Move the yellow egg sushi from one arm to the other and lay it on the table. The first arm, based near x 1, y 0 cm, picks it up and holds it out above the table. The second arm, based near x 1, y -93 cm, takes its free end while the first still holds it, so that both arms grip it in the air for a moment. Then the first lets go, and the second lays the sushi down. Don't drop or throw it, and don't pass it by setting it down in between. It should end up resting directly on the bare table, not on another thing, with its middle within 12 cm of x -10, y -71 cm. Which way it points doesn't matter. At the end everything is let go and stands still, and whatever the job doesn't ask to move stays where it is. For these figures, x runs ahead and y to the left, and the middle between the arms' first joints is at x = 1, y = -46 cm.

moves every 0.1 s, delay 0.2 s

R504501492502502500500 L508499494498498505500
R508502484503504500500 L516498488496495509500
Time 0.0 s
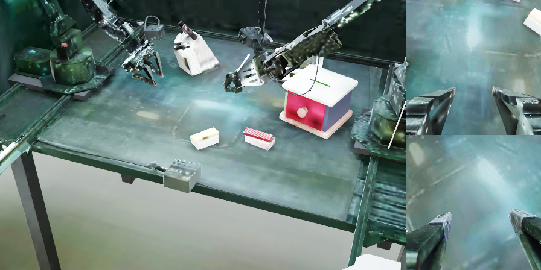C536 R517681544442565549573514567052 L467697578563574478526506596052

R511503472505506500500 L535493473494490516500
R513503466506508500500 L547490461492487522500
R515504462507509500500 L552490451495486525500
R516504459508510500500 L553490447496484526500
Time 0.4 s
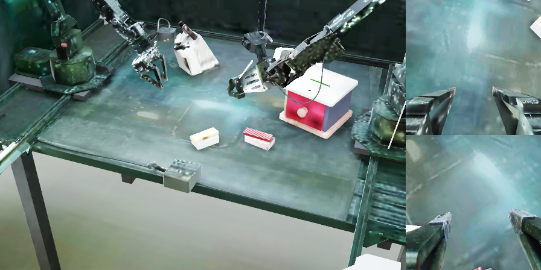C536 R521682537446563557578510562052 L475697572550585481511516598052

R515503459508510500500 L550490445498482524500
R513501459508511501500 L548490444500482521500
R511502461507510502500 L541489444502483518500
R510502463506509502500 L535488445504484515500
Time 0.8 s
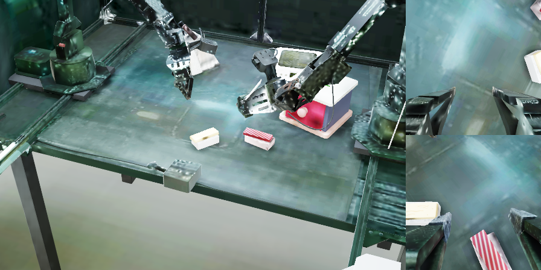C536 R527684526454558567584503554052 L490697558527595487485518597052

R508503466505508501500 L526487448504487511500
R506503469505508501500 L521486451504488508500
R503503473504507502500 L515486457503490506500
R502503475503506502500 L511485461503492504500
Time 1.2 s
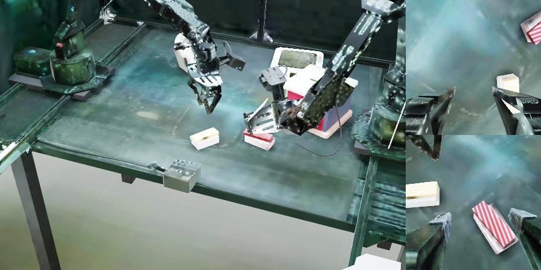C536 R531686513463551578590498544052 L501697539507600497459505591052

R501503479503505502500 L508485468502494502500
R500503482502504502500 L506484473502495500500
R499501488501502502500 L504484481
R498498493 L503485489
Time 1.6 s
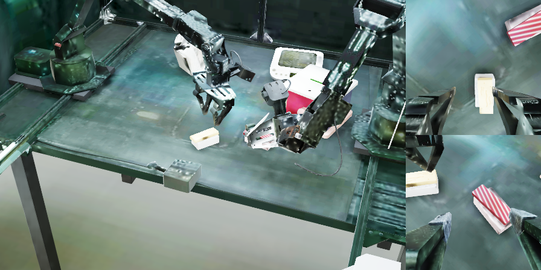C536 R532688506468547582592496538052 L504697529500600503450497587052

R498496495 L503485493498501497500
R498496496 L504485495498501497500
R498496496 L504485495498501497500
R498496496 L503486495498500497500
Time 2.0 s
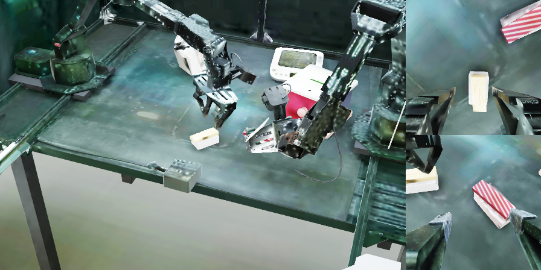C536 R532689505469546583593496537052 L504697527500600504449496586052

R498496496 L503485495498500497500
R498497496 L503485495498501497500
R498497497 L503485495498501497500
R499497498 L504485495498501497500
R499498499 L503485494498501497500
R499497498 L503486494498501497500
R499498498 L504485495498500497500
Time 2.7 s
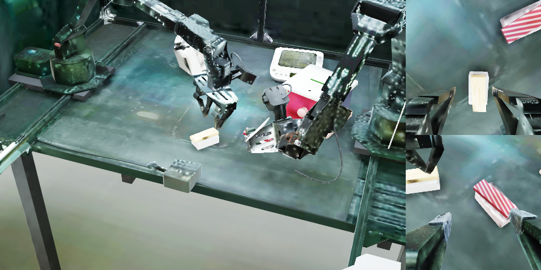C536 R532689505468546583593497537052 L504697527500600504449496586052

R498497498 L503485494498501497500
R499498499 L503485495498501497500
R499498498 L503486495498500497500
R499498499 L503486494498501497500
R499498499 L503486495498501497500
R499498499 L504485495497501497500
R499498499 L503485494497501497500
R499498499 L500493492498501497500
R499498499 L498501490498501497500
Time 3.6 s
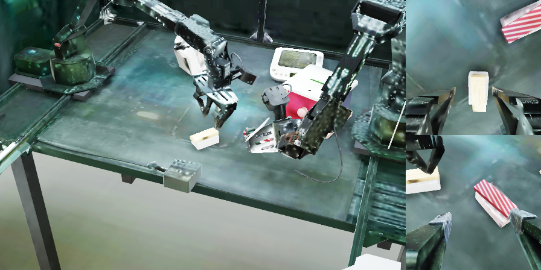C536 R532688505468546583593497537052 L503697527499600504449496586052

L497508490498501497500
R499498499 L496511491499501498500
R499498500 L498509493
L499508495
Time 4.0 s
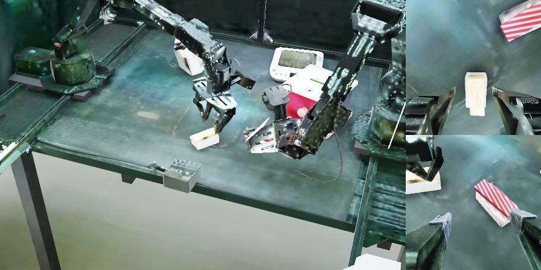C536 R532688505468546583593497537052 L503702526500600503449497586052

L501505496
L500502496498501497500
L500497496498501497500
L501492496
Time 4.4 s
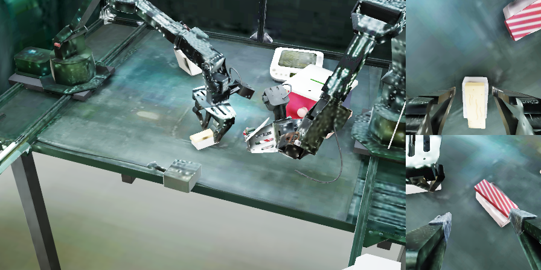C536 R532688505468546583593497537052 L503708526500600503450497586052

L501489496
L500489496
L500489496
L501488495
L501489496
L501489496
L501488495
L501488495
L501489495
L501489496
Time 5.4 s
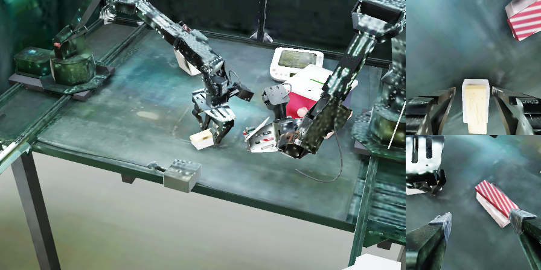C536 R531688505468546583593498538052 L503709526501600503450498586052

L501489495
L501489496
L501488495
L501489496
L501489496499501498460
L501488496499501498460
L501489496499501498461
L501488495499501498467
L501488495499501498467
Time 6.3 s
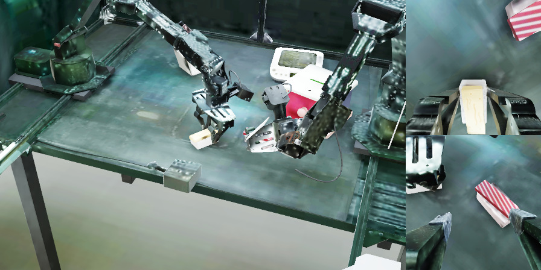C536 R531688505468546583593498538052 L503709526501600503450498586034

L501489495499500498467
R496492506499506500500 L502473496499496498490
R491484513498511500500 L502457496498492498490
R485474521496516500500 L510445507497480497490
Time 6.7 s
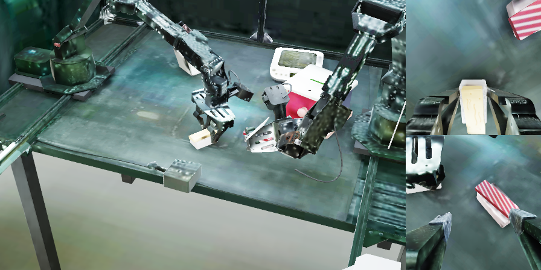C536 R531687505468546583593498537052 L502709526499600504448496586034

R482469525495519500500 L518438517496469496490
R483468525494519499500 L527442529496463496490
R483468525493519499500 L532446538496462496490
R485472522493516500500 L531450535497465496490
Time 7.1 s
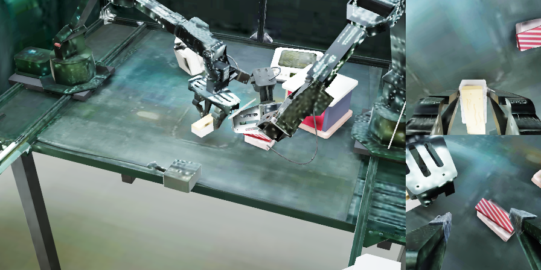C536 R526678512486551585599498517052 L505696530498600504424495565034

R486474521493515500500 L529451528497468496490
R488478517493512500500 L524453519497474497490
R489479516494511500500 L521457514497477497490
R490484513495508500500 L517464509497481497490
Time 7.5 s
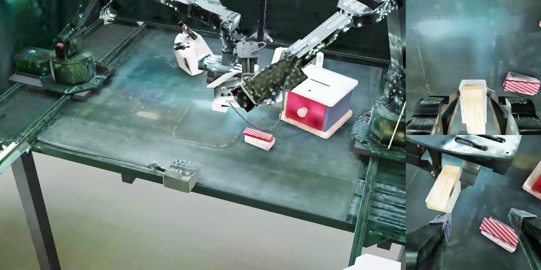C536 R521670520502557582600498499052 L514685541498600503405497530034

R491487512496506500500 L514470506498485498490
R494494506497503500500 L509478503499491498490
R496498502 L505484501499496498490
R498501499 L503488501
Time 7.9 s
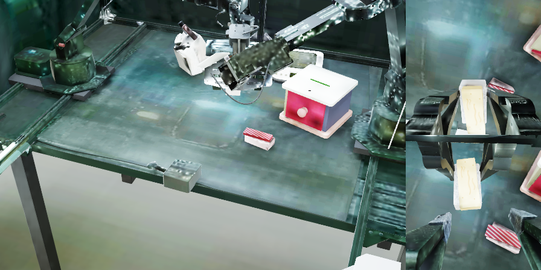C536 R519665524508561579600498491052 L518678544498600502401498512034

R498501499 L503489501
R498501499 L503489501
R498501499 L503489501
R498501499 L503489501
R498501499 L502489501
R498501499 L503489501
R498501499 L503489501
R498501499 L503489501
R498501499 L503489501
R498501499 L501491500
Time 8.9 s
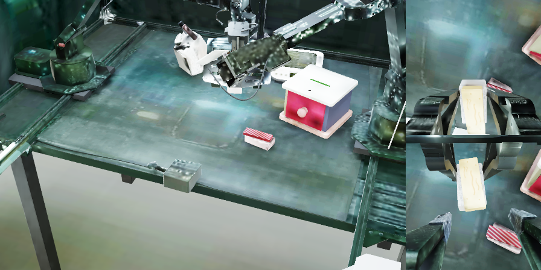C536 R518664524509562578599498490052 L519677544498600501401498510034

R499502499 L501492500
R499502499 L501492500
R499502499 L501492501
R499502499 L500492500
R499502500 L501493500
R499502500 L501493500
R499502499 L501492500
R499502499 L501492500
R499502500 L500493500
R499502500 L501493500
L500493500
R499502499 L500493500
R499502499 L500493500
R499502499 L500493500
L500493500
L500494500
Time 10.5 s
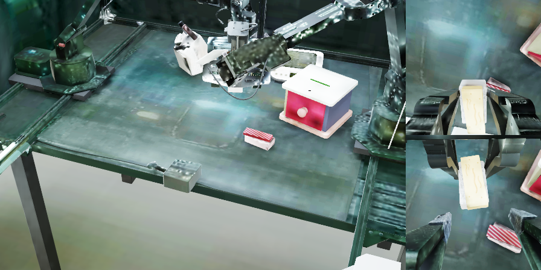C536 R518664524509562578600498490052 L519676544499600501401498510034

L500497500
L500497500
L500497500
L501498501
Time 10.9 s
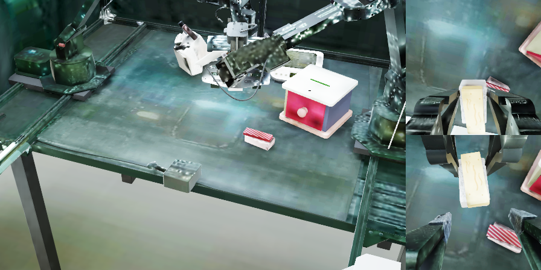C536 R518665524509562578600498490052 L519675544499600501400499510034

hold
L500497500
L500497500
hold
R499506508502497500500
R498513516505494500500 L500497500
R500516521504495500500
R503516522503498499500
R503512520
R503510517
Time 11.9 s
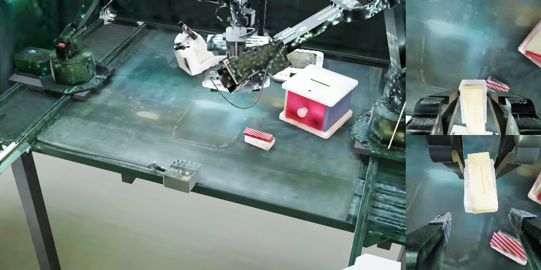C536 R517669529505559580600498496052 L519674544500600501400499510034

R502508513
R502508511
R502504508
R503503505
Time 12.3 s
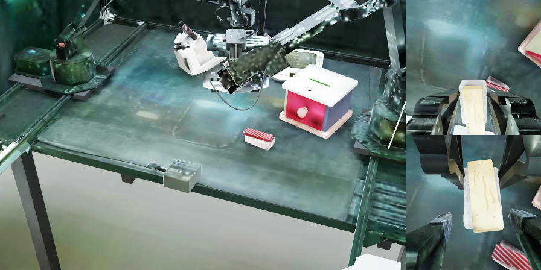C536 R517672533505559581600498496052 L519674544500600501400499510034

R503502502
R502501502
R502501502
R502501502
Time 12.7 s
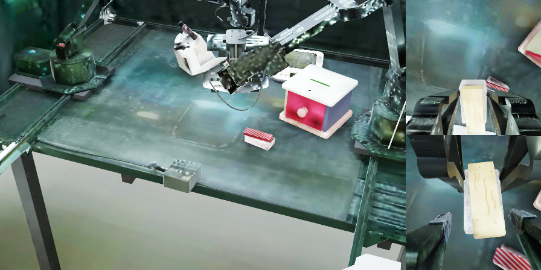C536 R517673534505559581600498496052 L519674544500600501400500510034

R502501502
R502501502
R502500502
R502500501
R502500501
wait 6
R500499500499500501460
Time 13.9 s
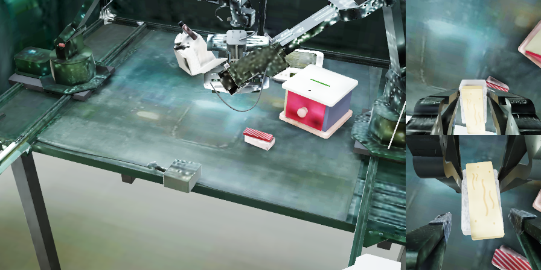C536 R518673535505558581600497496052 L519674544500600501400500510034

R500499500500500501460
R500498500500500501460
R500498500500500501467
R500498500500500501467
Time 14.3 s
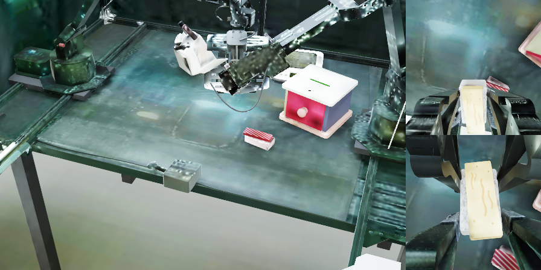C536 R518674535505558581600497496033 L519674544499600501400499510034

R500498500500500501467
R500498499
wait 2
R499498499
hold
R500498500
R499498500
hold
R499498499
R499498499
hold
R499498500
R499498500
R499498500
R499498499 L501501500500500500519
R499498499 L501501500500500500519
L500501499500500500517
hold
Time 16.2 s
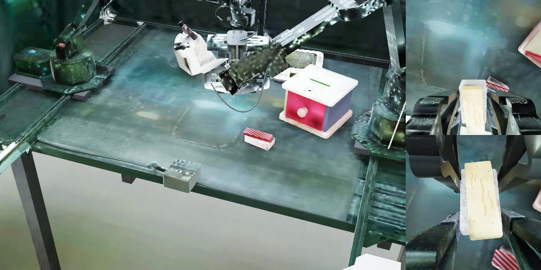C536 R518674535505558581600498496033 L519674544500600501400500510042

hold
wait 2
R505500485500501500490 L499491508
R509501469500502499490 L500482516
R524509456500504499490 L501478523
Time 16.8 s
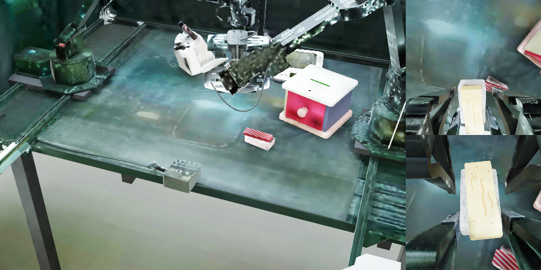C536 R519673535505558581600498495033 L519674544499600501400499510051

R536519450500505499490 L502479529
R547527454501505497490 L502484529
R551529463502505497490 L501489524
R551530471502505497490 L499496514
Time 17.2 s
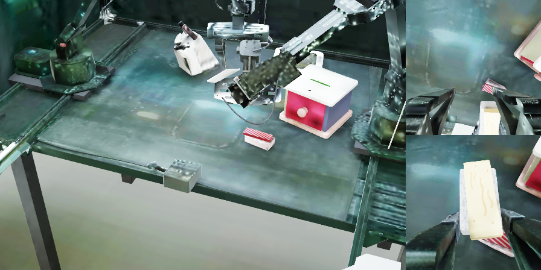C536 R528676520509558581599500488033 L520667552500600500400500509052

R549529475502505497490 L498500507
R545529479501504496490 L498501503
R542530482501504496490 L498502503
R538532486502504496490 L498501502
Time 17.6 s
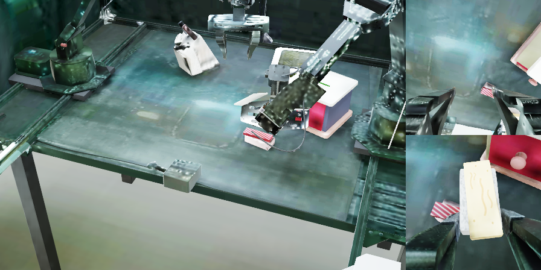C536 R544685510514557581598501482033 L520666554500600500400500509052

R534534488502504496490 L499501503
R528534490502503496490 L498501502
R524533493502503496490 L498501502
R519531496502502496490 L499501503
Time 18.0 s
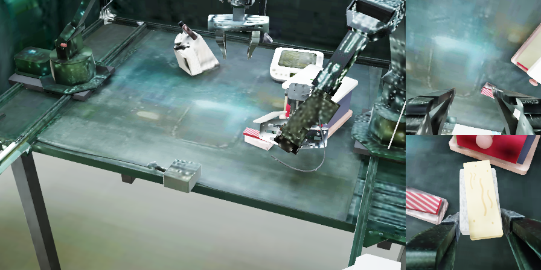C536 R554694506519557580597501477033 L520666555500600500400500509052

R514529498502502496490 L499501503
R511526500502501497490 L499501502
R509524500502501497490 L499501503
R508520501502500497490 L499501503
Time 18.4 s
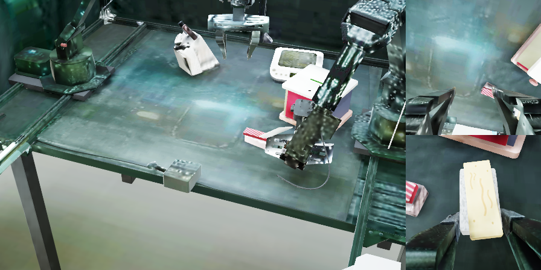C536 R557702504521556580597500475033 L520666555500600500400500509052

R507517501502500497490 L499501503
R507511501502500497490 L499501503
R506507500501500497490 L499501503
R506505501502500497490 L499501502
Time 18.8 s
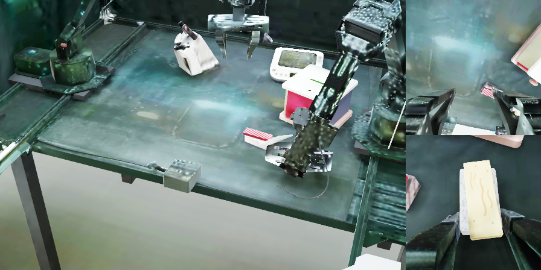C536 R557707505522556580597500474033 L520666555500600500400500509052

R506505501 L499501503
R506505501501500497490 L499501503
R506504500 L499501503
R506504501 L499501503
R506504500 L499501502
R506505500 L499501503
R506504501502500497490 L499501502
R506504500 L499501502
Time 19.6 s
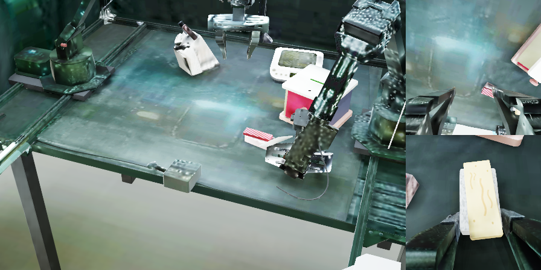C536 R557707504522556580597500474033 L520666555500600500400500510052

R506504500 L500501502
R506504501 L500501502
R506504501 L500501503
R506504501 L500501502
R505504500 L500501502
R503502500 L500501502
R503502500 L500501502
R503502501
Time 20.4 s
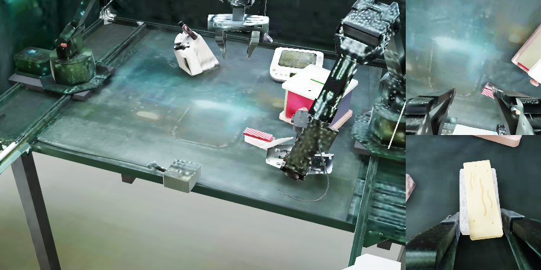C536 R558707505523555581597499474033 L520666555500600500400500509052

R503501500
R503502501
R502502500
R502501500
R502501500
R503501500
R503502500
R503502500
R502502501
R502501500500499499519
R503502500500499499519
R502502501500499499517
R502501501
R502501501
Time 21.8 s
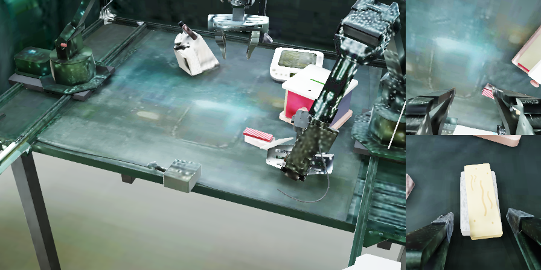C536 R558707504522555581597499474050 L520666555500600500400500509052

R502501501
R502501501
R501488498
R500474495
R499462492
R498459490
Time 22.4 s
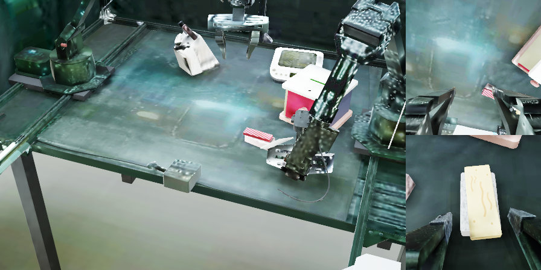C536 R559705504523554581597497475051 L520666555500600500400499509052

R497464490
R497469491
R498481493
R498490496
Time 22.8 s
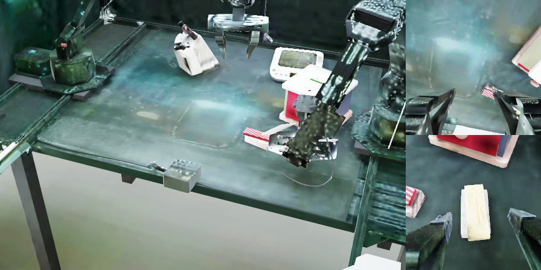C536 R558694502523553582597497475051 L520666555500600500400499509052

R498495497
R498497497
R498497497
R498497497
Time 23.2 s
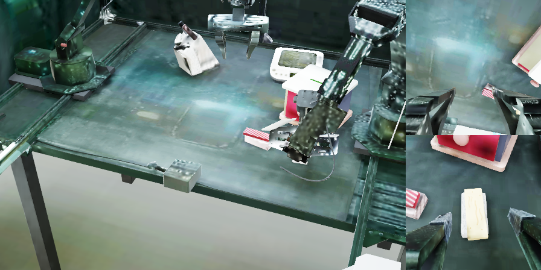C536 R558691501523553582597497475051 L520666555500600500400499509052

R498497497
R498497497
R498497498
R499498499
R499498499
R499498499
R499498499
R499498499
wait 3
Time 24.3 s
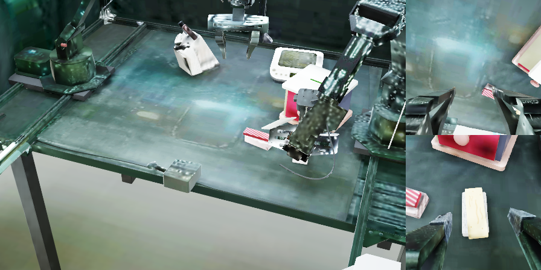C536 R558690501523554581597497475051 L520666555500600500400499509052

hold
hold
hold
hold
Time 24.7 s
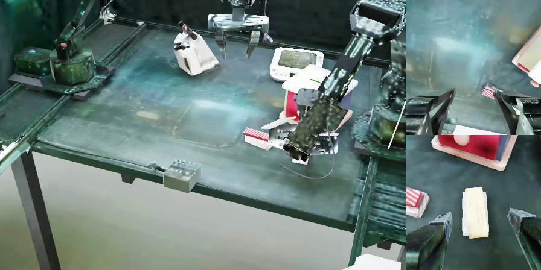C536 R558690501523554581597497475051 L520666555500600501400499509052

hold
hold
hold
hold
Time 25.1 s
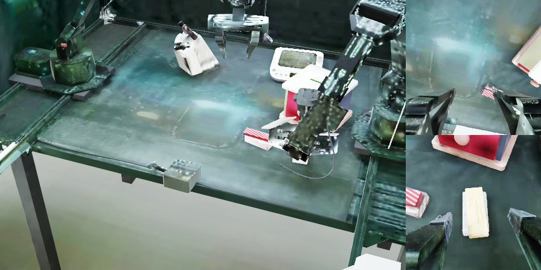C536 R558690501523554581597497475051 L520666555500600501400499509052

hold
hold
hold
hold
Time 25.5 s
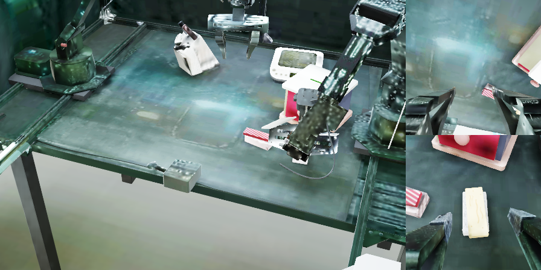C536 R558690501522554581597497475051 L520666555500600501400499509052

done
